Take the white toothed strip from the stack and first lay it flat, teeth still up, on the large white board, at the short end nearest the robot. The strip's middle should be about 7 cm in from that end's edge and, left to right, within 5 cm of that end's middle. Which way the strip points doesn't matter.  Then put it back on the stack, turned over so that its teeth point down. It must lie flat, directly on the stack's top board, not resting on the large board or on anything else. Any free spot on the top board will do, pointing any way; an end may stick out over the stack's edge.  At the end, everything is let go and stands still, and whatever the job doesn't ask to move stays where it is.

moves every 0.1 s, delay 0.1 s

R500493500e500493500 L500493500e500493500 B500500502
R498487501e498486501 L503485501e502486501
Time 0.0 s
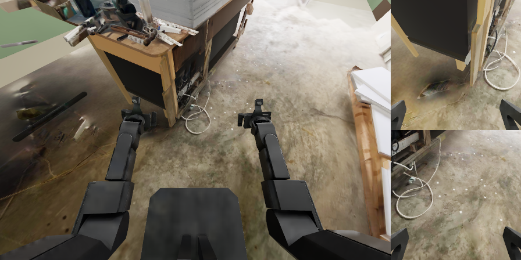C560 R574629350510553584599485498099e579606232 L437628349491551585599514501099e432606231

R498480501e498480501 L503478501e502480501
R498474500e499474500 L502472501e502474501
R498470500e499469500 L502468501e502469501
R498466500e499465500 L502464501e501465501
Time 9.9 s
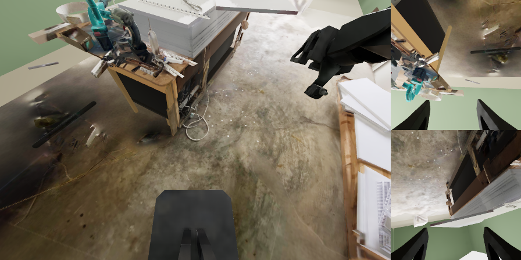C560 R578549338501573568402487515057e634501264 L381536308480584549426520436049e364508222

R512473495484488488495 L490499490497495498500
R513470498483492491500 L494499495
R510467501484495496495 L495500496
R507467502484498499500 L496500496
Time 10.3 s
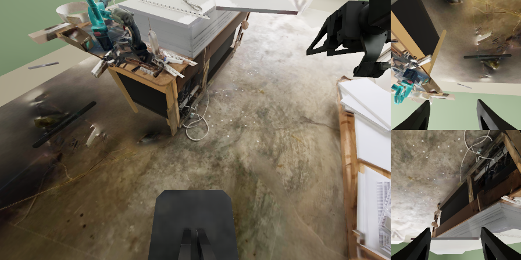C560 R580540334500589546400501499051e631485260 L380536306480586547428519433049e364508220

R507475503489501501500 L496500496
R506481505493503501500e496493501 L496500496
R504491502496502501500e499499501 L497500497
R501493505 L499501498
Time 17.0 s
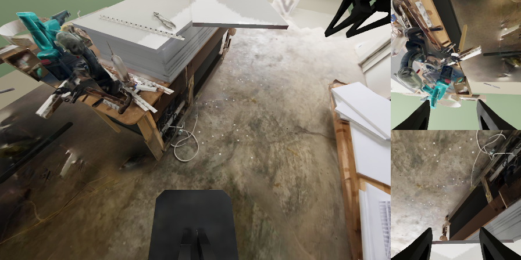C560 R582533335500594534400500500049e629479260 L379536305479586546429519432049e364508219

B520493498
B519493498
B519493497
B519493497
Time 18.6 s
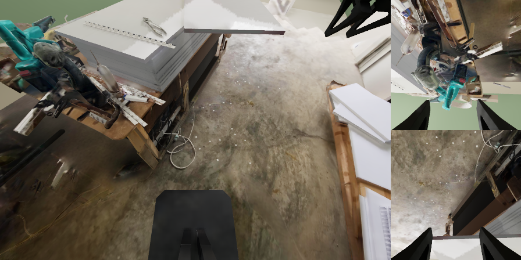C560 R582533335500594534400500500049e629479259 L379536305479586546429519432049e364508219

B520493497
B520493497
B520493497
B520493498
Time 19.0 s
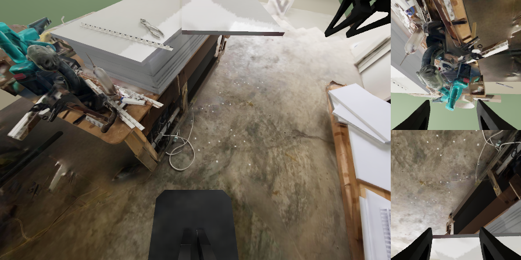C560 R582533335500594534400500500049e629479260 L379536305479586546429519432049e364508219

B519493498
B519493497
B519493497
B519493497
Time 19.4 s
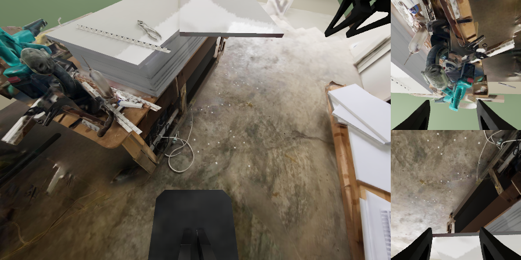C560 R582533335500594534400500500049e629479260 L379536305479586546429519432049e364508219

B519493498
B520493498
B520493498
B520493497
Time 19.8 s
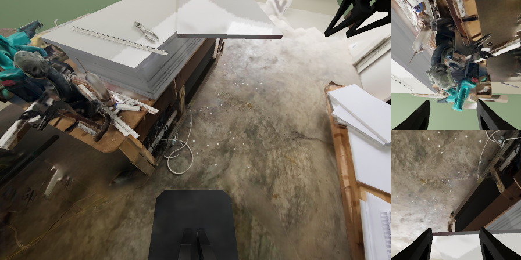C560 R582533335500594534400500500049e629479260 L379536305479586546429519432049e364508219

B520493497
B519493497
B519493497
B519493497
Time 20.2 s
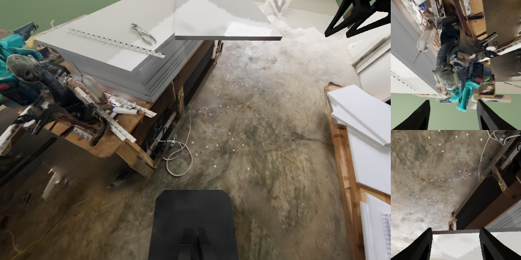C560 R582533335500594534400500500049e629479260 L379536305479586546429519432049e364508219

B519493498
B519493498
B520493497
B520493497
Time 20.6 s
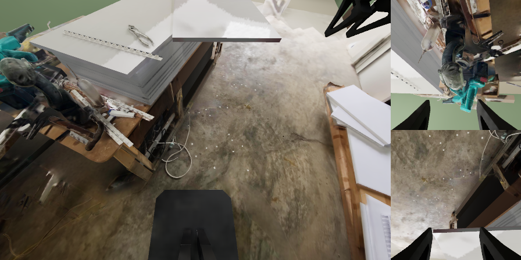C560 R582533335500594534400500500049e629479260 L379536305479586546429519432049e364508219

B520493497
B520493497
B519493498
B519493498
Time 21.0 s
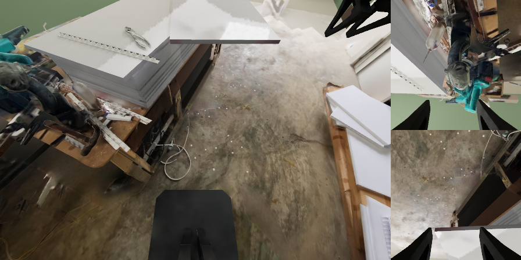C560 R582533335500594534400500500049e629479260 L379536305479586546429519432049e364508219

B519493498
B519493497
B520493497
B520493497
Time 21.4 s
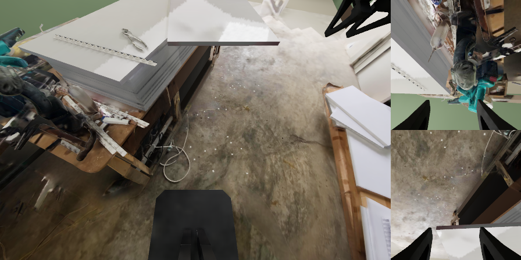C560 R582533335500594534400500500049e629479260 L379536305479586546429519432049e364508219

B520493497
B520493498
B519493498
B519493497
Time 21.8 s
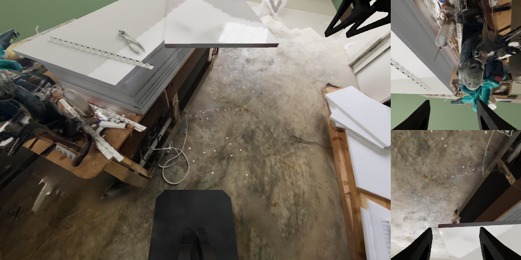C560 R582533335500594534400500500049e629479259 L379536305479586546429519432049e364508219

B519493497
B519493497
B520493497
B520493498
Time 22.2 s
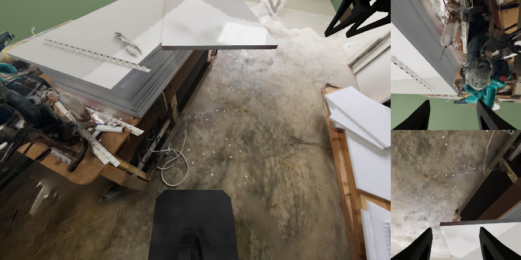C560 R582533335500594534400500500049e629479260 L379536305479586546429519432049e364508219

B520493498
B520493498
B519493497
B519493497
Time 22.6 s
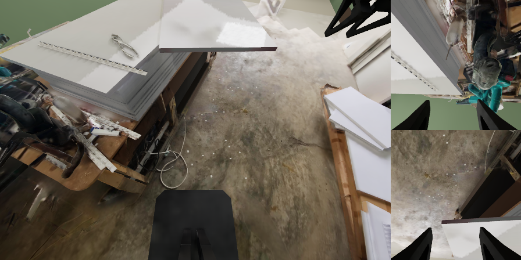C560 R582533335500594534400500500049e629479259 L379536305479586546429519432049e364508219

B519493497
B519493497
B520493498
B520493498
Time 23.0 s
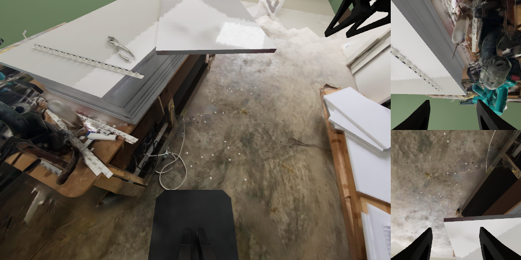C560 R582533335500594534400500500049e629479260 L379536305479586546429519432049e364508219

B520493498
B520493497
B519493497
B519493497
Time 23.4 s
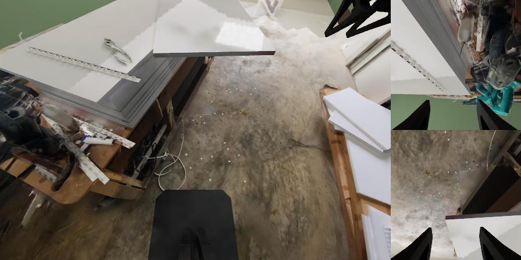C560 R582533335500594534400500500049e629479260 L379536305479586546429519432049e364508219

B519493497
B519493498
B520493498
B520493498
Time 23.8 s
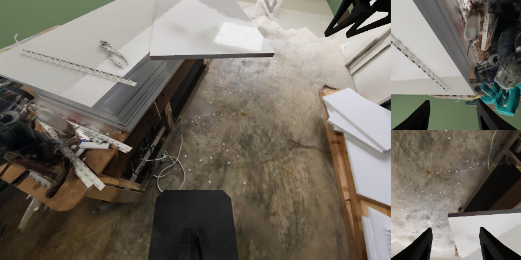C560 R582533335500594534400500500049e629479260 L379536305479586546429519432049e364508219

B520493497
B519493497
B519493497
B519493497
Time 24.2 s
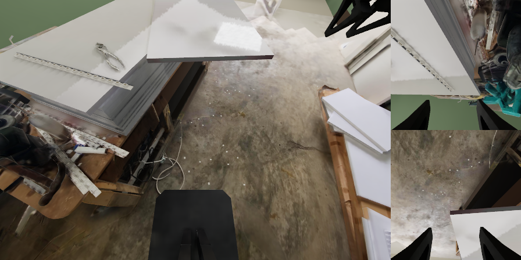C560 R582533335500594534400500500049e629479260 L379536305479586546429519432049e364508219

B519494497
B520494498
B520493498
B520493498
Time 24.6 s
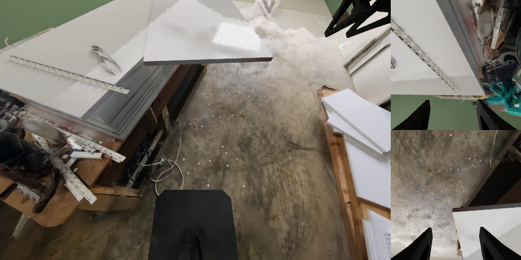C560 R582533335500594534400500500049e629479259 L379536305479586546429519432049e365508219

B520493497
B520493497
B519493497
B519493497
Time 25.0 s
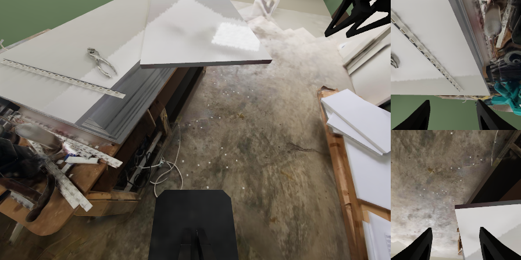C560 R582533335500594534400500500049e629479260 L379536305479586546429519432049e364508219

B519493498
B519493498
B520493497
B520493497
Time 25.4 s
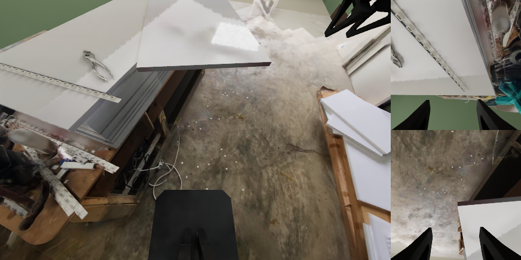C560 R582533335500594534400500500049e629479260 L379536305479586546429519432049e364508219

B520493497
B520493497
B519493498
B519493498
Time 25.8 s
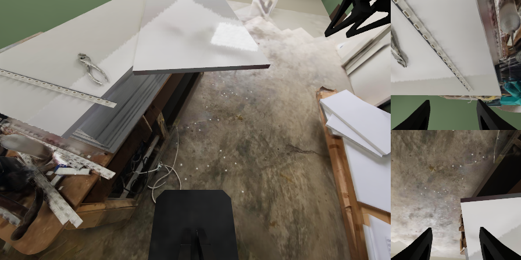C560 R582533335500594534400500500049e629479260 L379536305479586546429519432049e364508219

B519493498
B519493497
B520493497
B520493497
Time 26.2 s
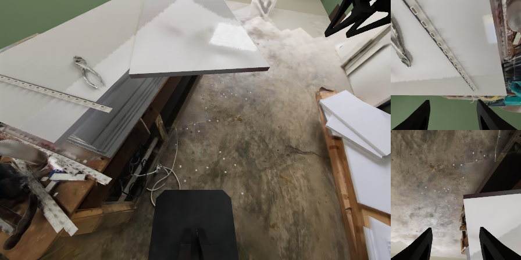C560 R582533335500594534400500500049e629479260 L379536305479586546429519432049e364508219

B520494497
B520494498
B519494498
B519493497
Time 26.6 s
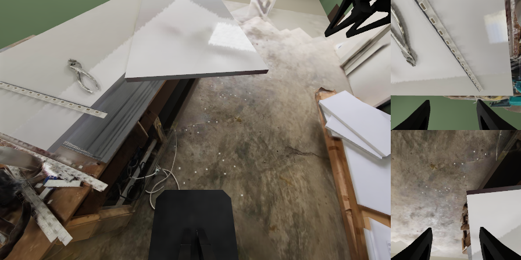C560 R582533335500594534400500500049e629479259 L379536305479586546429519432049e365508219

B519493497
B519493497
B520493498
B520493498
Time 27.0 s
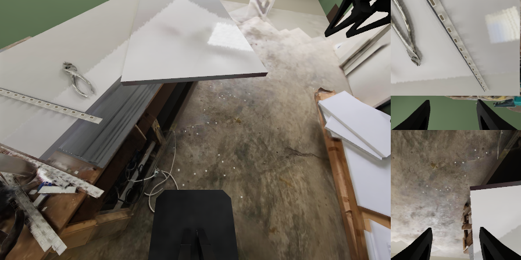C560 R582533335500594534400500500049e629479260 L379536305479586546429519432049e364508219

B520493498
B520493497
B520493497
B519493497
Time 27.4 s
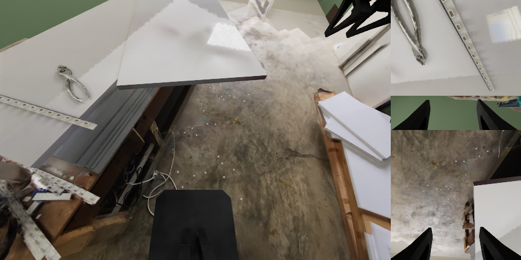C560 R582533335500594534400500500049e629479260 L379536305479586546429519432049e364508219

B519493497
B519493497
B519493498
B520493498
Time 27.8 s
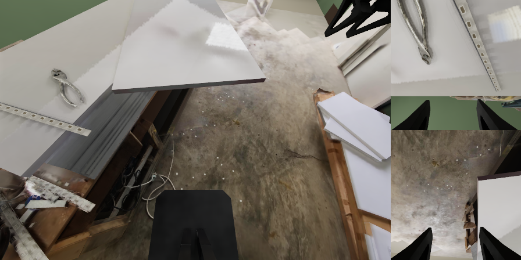C560 R582533335500594534400500500049e629479260 L379536305479586546429519432049e364508219

B520493497
B520493497
B515495498
B510496499
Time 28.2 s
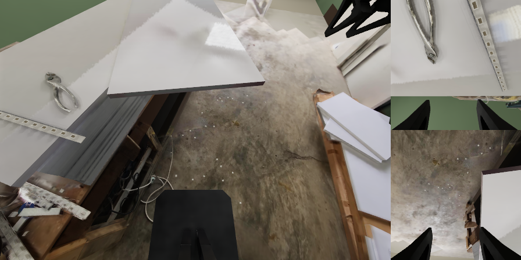C560 R582533335500594534400500500049e629479259 L379536305479586546429519432049e364508219

B505498499
hold
hold
hold
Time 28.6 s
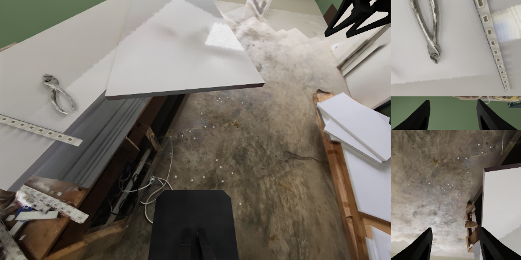C560 R582533335500594534400500500049e629479260 L379536305479586546429519432049e364508219

L496504500500498498500
L493509500500496495500
L483521498500491490500
L471530496499486486500
L460537495498481484500
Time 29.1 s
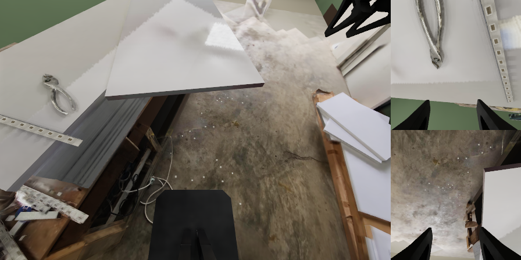C560 R582533335500594534400500500049e629479260 L376544306486588546437528427049e365508217

L457541496499479481500
L459540496495481484500
L462537494490482487500
L475533497483488492500
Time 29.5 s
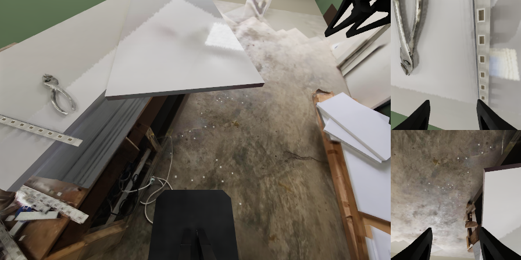C560 R582533335500594534400500500049e629479260 L363558305498592539464536414049e365508217

L486532497476493496500
L497527503477498498500
L500523502479500499500
L498517499484499500500
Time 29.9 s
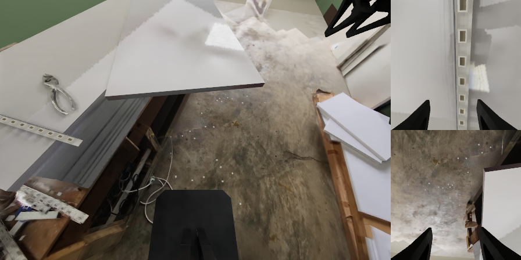C560 R582533335500594534400500500049e629479260 L360568304500600510469510405049e365508228

L498513499489499500500
L497505500495499501500
L497500502
L498498502
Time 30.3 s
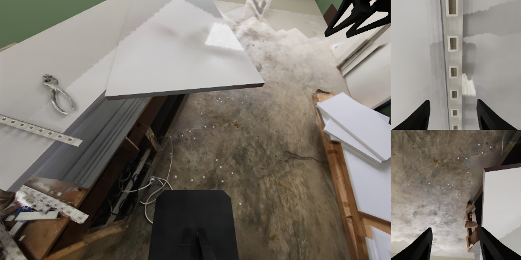C560 R582533335500594534400500500049e629479260 L360571303501600500470500405049e365508235

L498499502
L499499502
L499499502
L499499502
hold
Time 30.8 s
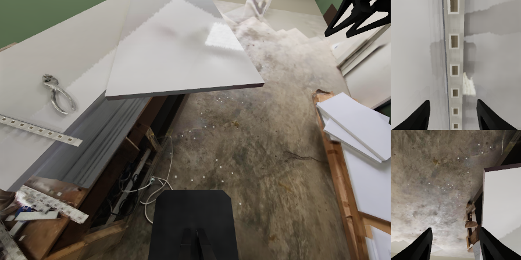C560 R582533335500594534400500500049e629479260 L360571303500600500470500405049e365508235

hold
hold
L500502500
L500505499
L501509498
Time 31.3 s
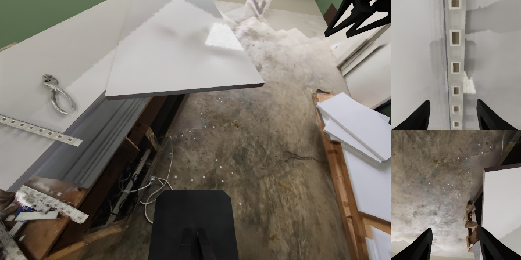C560 R582533335500594534400500500049e629479260 L359572304498600501470500405049e365509236

L502514497499499499500
L502514497
L502511498
L502507499
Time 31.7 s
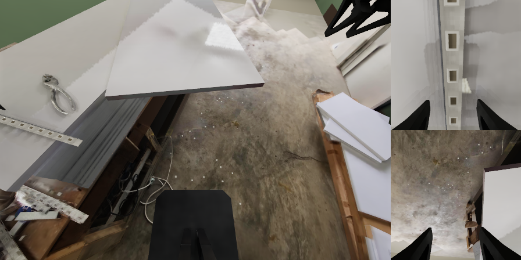C560 R582533335500594534400500500049e629479260 L359577303498600500471499404049e365509236

L502505499
L502503499
L503502499
L503501499
